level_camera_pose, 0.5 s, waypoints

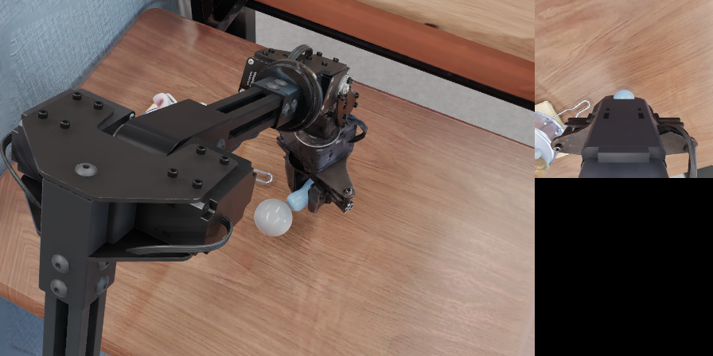R 42 591 368, 0 100 0, 61 0 -79, 22. Camera 633, 0 84 54, 100 0 0
R511648342500600500561500421022

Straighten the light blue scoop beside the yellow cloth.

R511651342501600500561499421016
